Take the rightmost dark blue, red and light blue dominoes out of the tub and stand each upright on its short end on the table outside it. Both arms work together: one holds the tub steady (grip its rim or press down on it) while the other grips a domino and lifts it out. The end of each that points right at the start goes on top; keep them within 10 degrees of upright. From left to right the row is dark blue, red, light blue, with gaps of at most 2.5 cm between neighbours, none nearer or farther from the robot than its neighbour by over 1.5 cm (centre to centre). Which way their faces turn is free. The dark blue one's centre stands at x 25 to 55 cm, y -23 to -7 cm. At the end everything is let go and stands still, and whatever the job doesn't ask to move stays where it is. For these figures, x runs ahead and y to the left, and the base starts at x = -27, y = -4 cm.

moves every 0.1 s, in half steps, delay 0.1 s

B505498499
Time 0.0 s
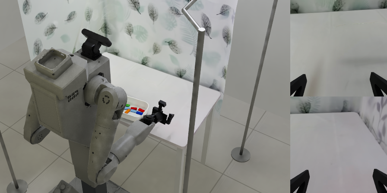C541 R533954730557535574580498440089e433945606 L429958803553539575581501442089e341945671 E500558

B509497500
B514495500
B517494499
B519493499
B519493500
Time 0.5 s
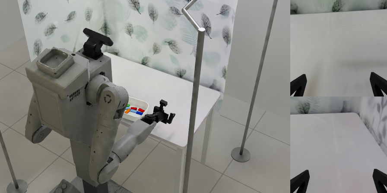C541 R535954732557535574580498440089e435945608 L431958804553538575581501442089e343945672 E500558

B519493500
B519493500
B519494500
B519494500
B519494500
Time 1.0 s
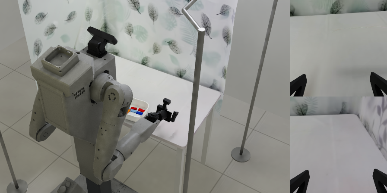C541 R540954736557535574580498440089e440945612 L436958808553538575581501442089e348945676 E500558

B519493500
B519493500
B519493500
B519493500
B519493500
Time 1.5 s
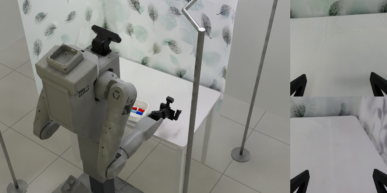C541 R545954740557535574580498440089e445945616 L441958812553538575581501442089e353945680 E500558

B519493500
B519493500
B519493500
B519493500
B519493500
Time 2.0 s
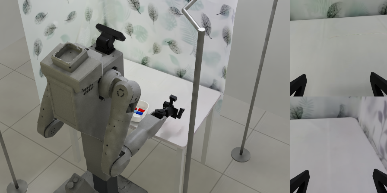C541 R550954743557535574580498440089e450945619 L446958816553538575581501442089e358945684 E500558

B519494500
B519494500
B519494500
B519493500
B519493500
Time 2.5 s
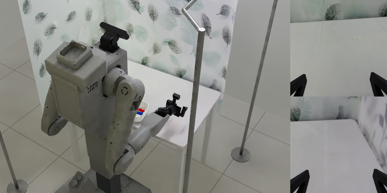C541 R555954747557535574580498440089e455945623 L451958820553538575581501442089e363945688 E500558

B519493500
B519493500
B519493500
B519493500
B519493500
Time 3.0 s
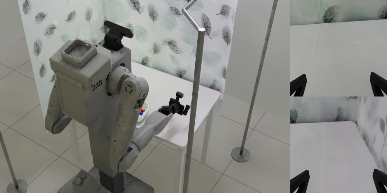C541 R560954751557535574580498440089e460945627 L456958823553538575581501442089e368945692 E500558

B519493500
B519493500
B519493500
B519493500
B519494500
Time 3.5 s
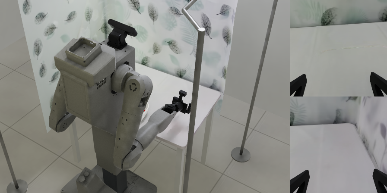C541 R566954755557535574580498440089e465945631 L462958827553538575581501442089e373945695 E500558

B519494500
B519494500
B519493500
B519493500
B519493500
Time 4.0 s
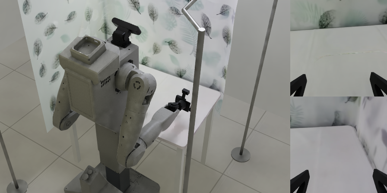C541 R570954759557535574580498440089e470945635 L466958831553538575581501442089e378945699 E500558

B519493500
B519493500
B519493500
B519493500
B515495500
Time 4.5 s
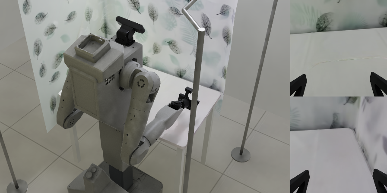C541 R576954762557535574580498440089e475945638 L472958835553538575581501442089e383945703 E500558

B510496500
B505498500
hold
hold
hold
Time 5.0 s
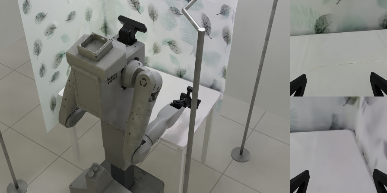C541 R578954764557535574580498440089e477945640 L474958837553538575581501442089e385945704 E500558

B497500500
B492502500
B487503500
B483504500
B481505500
B481506500
B481506500
B481506500
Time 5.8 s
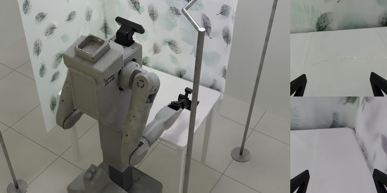C541 R574954760557535574580498440089e474945636 L470958833553538575581501442089e382945701 E500558

B481506500
B480507500
B480507500
B480507500
B481506500
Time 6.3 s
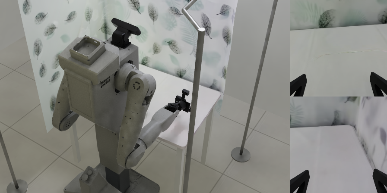C541 R569954757557535574580498440089e469945633 L465958829553538575581501442089e377945697 E500558

B481506500
B481506500
B481506500
B480506500
B480507500
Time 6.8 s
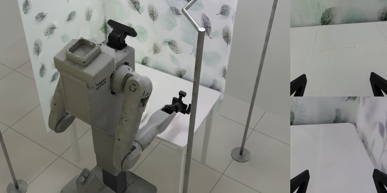C541 R564954753557535574580498440089e464945629 L460958825553538575581501442089e372945693 E500558

B480507500
B481507500
B481506500
B481506500
B481506500
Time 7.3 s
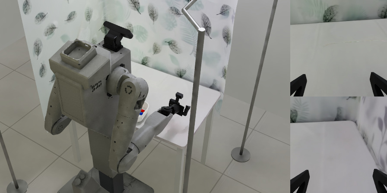C541 R559954749557535574580498440089e459945625 L455958821553538575581501442089e367945689 E500558

B481506500
B481506500
B481506500
B480506500
B480507500
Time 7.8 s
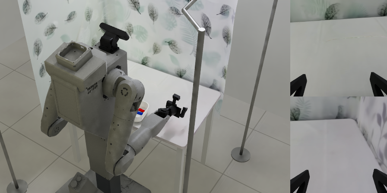C541 R554954745557535574580498440089e454945621 L450958817553538575581501442089e362945685 E500558

B480507500
B480507500
B481506500
B481506500
B481506500
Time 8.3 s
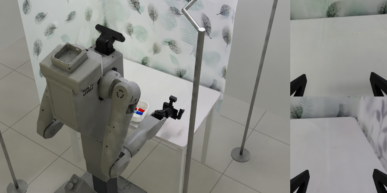C541 R549954741557535574580498440089e449945617 L445958813553538575581501442089e357945681 E500558

B481506500
B481507499
B481507500
B481507500
B480506500
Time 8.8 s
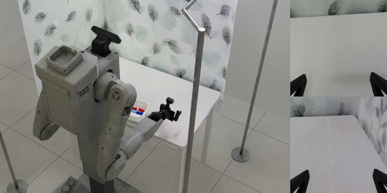C541 R544954737557535574580498440089e444945613 L440958809553538575581501442089e352945677 E500558

B480506500
B480506500
B481506500
B481506500
B481506500
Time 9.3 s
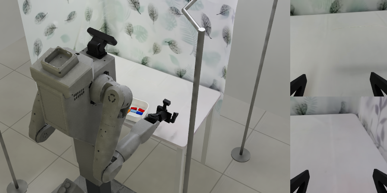C541 R539954733557535574580498440089e439945609 L435958805553538575581501442089e347945673 E500558

B481506500
B480507500
B480507500
B481507500
B481506500
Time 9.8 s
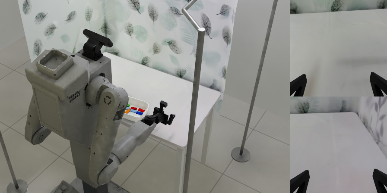C541 R534954729557535574580498440089e434945605 L430958801553538575581501442089e342945669 E500558

B481506500
B486505500
B490503500
B494502500
hold
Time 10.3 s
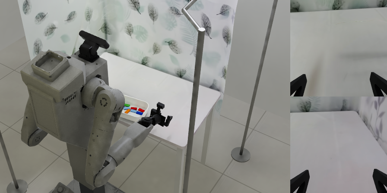C541 R530954726557535574580498440089e430945602 L426958798553538575581501442089e338945666 E500558

hold
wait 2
R491502504497504512500
R481502508491506526500
R476494515493508532491
R477488519495508531491e495514545
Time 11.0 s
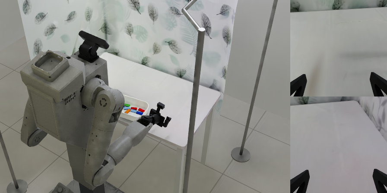C541 R528956725555545571578503438087e428946605 L426958798553538575581501442089e338945666 E500558

R477492516493508532490e501514543
R479494515492506530495
R483492514493508527492
R477492519493510532495e588516486
R476492517493508532492e641516450
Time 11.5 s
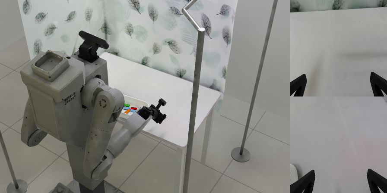C541 R521955728544564563570520431071e427949616 L426958798553538575581501442089e337944666 E500558

R479496508487506534494e667516444
R475500506484508539492e657512468
R465498513483506544495e619492498 Le491480504
R464500516482504537490e577474514 Le491462504
R468498518481500528493e544456523
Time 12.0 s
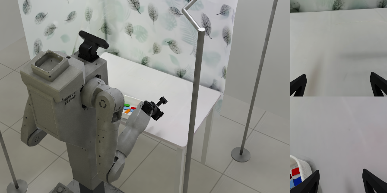C541 R517955731534575558560530426058e445950612 L426959798553538575581501442089e337943666 E500558

R475494520486496515490e522446521 L500490500
R484490519489496505493 L502488499
R483486517491494504489 L502490499
R478486518492494506493 L499490498
R480486520491494504490 L504486492494498502500
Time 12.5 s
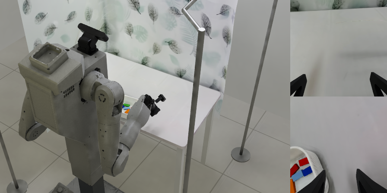C541 R511956735523584550559529424041e450940616 L426959798553538575581501442089e337932666 E500558

R481486521491494504493 L511482487490498503500
R479486522491492504492 L517480483488496504492
R479484522491492504495 L519480482488496504492
R479484522490492503500 L519480479487496502491e514436500
R479484522490492503500 L520482476485496503500e511436502
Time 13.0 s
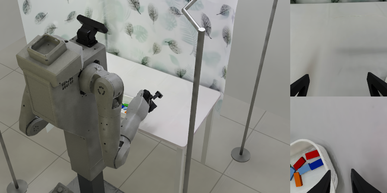C541 R505956740517588544562525426028e452928619 L428958794550546573583498444080e340921665 E500558

R478486524490492503500 L521482475486496505493
R479484522491492504500 L521480478488496504500
R479484522490492503500 L526482474487496502493
R479484522490492500500 L528484470487496502500
R479484522488492501500 L526486471488496504493e509440506
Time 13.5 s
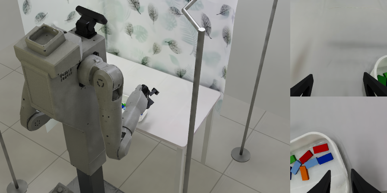C541 R499956746511592538567521429028e455917624 L433958788546556569585495447069e345909664 E500558

R478486524490494503500 L525488470488496504495e505440511
R480484524490494503500 L525488473486498505493
R479482525490492503500 L516488478486496505500
R477482526490490503500 L522488476487496502493
R482482523490492503500 L525488473487496502495e514440512
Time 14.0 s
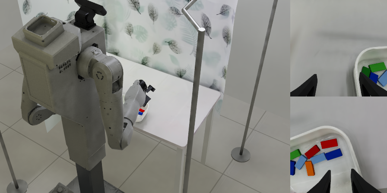C541 R493957751507595529571516431028e458905631 L438958781542565563587492451058e349898665 E500558

R484482522490492503500 L523490474488496504493e508442519
R484484519490494503500 L521490478488498504500
R491484514492496503500 L507490493494496505500
R492484513494496502500 L508490494494496502495e501466519
R490492510493494500500 L513496488493498500495e497470524
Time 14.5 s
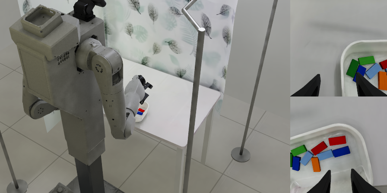C541 R489956755504597522574512434028e462894638 L443958776538572558589490455049e352888666 E500558

R490492510492494499500 L512496489492500503500
R497488510494496499500 L502492499
R496490508493496500500e516462523 L505496497494498502500e504470519
R493490510490494503500 L509498491491498501500e505470521
R494486512492494503500 L508494494492498503500
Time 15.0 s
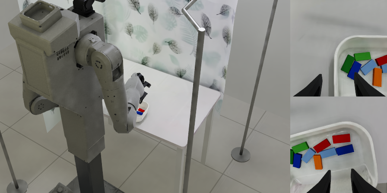C541 R486956756502599516577508437028e464888642 L445960773537576554589488457045e353883670 E500558

R503488508 L504492499
R507492500 L503494500
R505498497
R499498496
R500498497
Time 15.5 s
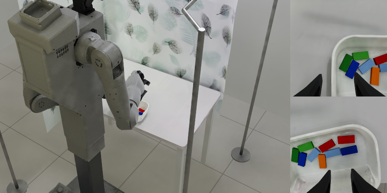C541 R485955758501599516579509439028e467885644 L446959773535577553590488458045e354881671 E500558

R500496497
R500496497
R502496499
R500496500
R500496500
R500496500
R500496500
R500496500 L501496502
R502496499
R500496500 L501496502
R500496500
R500496500
R500496500 L500496500
R500496500
R500496500
R500496500
R500496500
R500496500
R500496500
R500496500
R498504501507510500500
R496510501517522500500
R494514495517522500500
R493516490511518502500e503498470 Le483498514
R495510496511516502500e505496477 Le481500518
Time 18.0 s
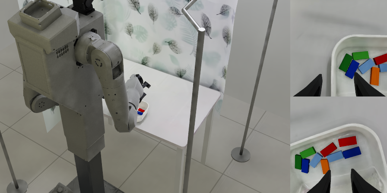C541 R485958758503597524570515430028e465886640 L446959772535578552590488458045e354882671 E500558

R502502503513516501500 L500496503
R501506502517524503500 L494496509
R493514500522530506500 L497494507
R485520496520532510500 L491502501
R484520494517530510500 L483512497500498500500e483496507
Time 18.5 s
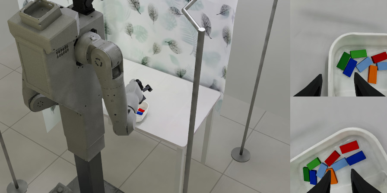C541 R486960759507592538554528421028e463886635 L446959772536578552590487458045e352882673 E500558

R486516498514530512500e433498496 L486520498e485498513
R488512501512532513500e431498503 L490524503
R482512503507532517500 L501522502501500502494
R474512504506530518500 L506518505502500499494
R485510503500530517500 L508516504502500499492
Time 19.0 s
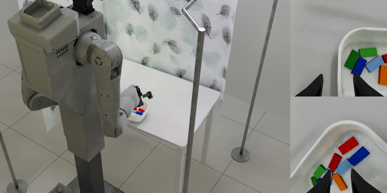C541 R485964758509589545527541413028e450886634 L443965773534578553591488459041e350882675 E500558

R492510503497532517500 L507516503
R489510505494532519500 L507514500500502500492
R486508508491532519500 L508510501499502498494e499500516
R487508509488532518500 L506506501499502498489e498500514
R490502510493518510500e510498520 L503502500500502500492e497498510
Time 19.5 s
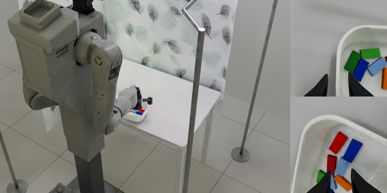C541 R484969756507593537495537407028e441885640 L445969773534578553591488459027e352883677 E500558

R493498515493520510500e520498520 L498502504
R507502503489520508500 L498502504500500500495
R519502499487520507500 L500500503500500500495
R497500510490516507500 L501498502500500500492
R488500514491516509500e518496522 L502498499500500500495
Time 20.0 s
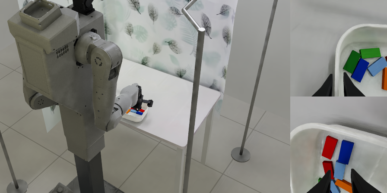C541 R484971756505596527476527407028e442885646 L445970773534578553590488459014e352883679 E500558

R491496511495510506500e535500504 L502498499500500500493e496498505
R509494506e543502491 Le495498506
R521506495496512498500 L498500501
R513506491491512501500
R495498503494504505500e669494475
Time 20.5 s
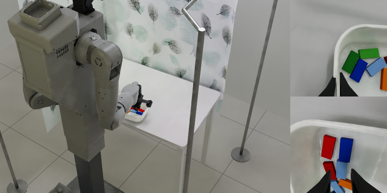C541 R484972756504597522466522409028e448886647 L445970773535578553590487459005e351883679 E500558

R490496510489510508500e723486485
R512504499487508502500e718484491
R548512485486510498500e688480498
R551516475488508497500e648478500
R540524474489506495500e597482502
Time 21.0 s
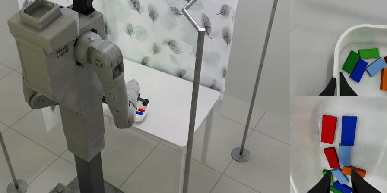C541 R477972761499598521462519409028e466885647 L445970773535577553590487459005e351883679 E500558

R536518484494502495500e548488505
R519508499
R495498506
R490494507
R494494505
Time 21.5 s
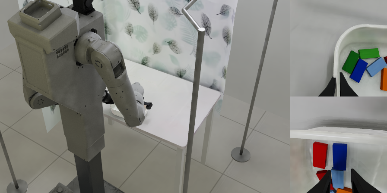C541 R483977756502599515461515409028e477883647 L445970773535577553590487459005e351883679 E500558

R496494505
R496496505
R498496504
R498494504
R495494503
R497496502
R497496502
R497496502
R498496504
R498496504
R497496502
R495494503
R495496503
R497496502
R497496502
R498496501
R498496501
R498496501
R498496501
R498496501
R498496501
hold
R502492503497500507500
R505486506493500515500
R509488509495500511500
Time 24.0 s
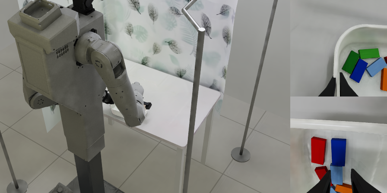C541 R481976757497599514461512409028e477883647 L445970773535577553590487459005e351883679 E500558

R519490513
R511504502
R503514493
R501516492
R501514494
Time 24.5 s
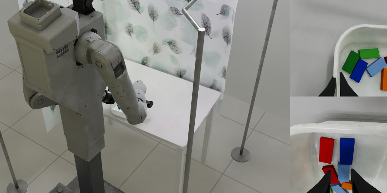C541 R483975759495599514460511409028e479883650 L445970773535577553590487459005e351883679 E500558

R497512500
R497510500
R498508501
R500508500
R502504499
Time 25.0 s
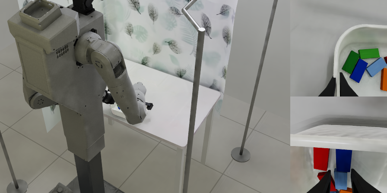C541 R483979758495599514460511409028e478883651 L445970773535577553590487459005e351883679 E500558

R503500498
R509498496
R517498493
R522498489
R526498489
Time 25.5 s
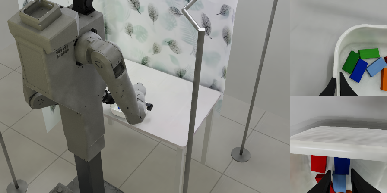C541 R483980758494599514461510409028e479883651 L445970773535577553590487459005e351883679 E500558

R525500490
R519498492
R517498493
R517496493
R517498493e497498495
